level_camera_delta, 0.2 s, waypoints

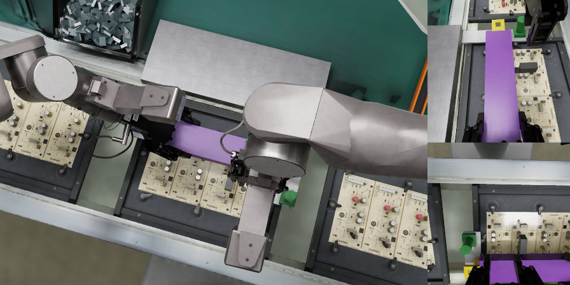R 51 767 104, -3 100 -8, -96 -1 27, 33. L -60 809 187, 69 70 -19, -27 0 -96, 50. Camera 854, -2 98 22, 100 2 0

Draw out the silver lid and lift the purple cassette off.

R498503500501500500499 L500500500500500500459
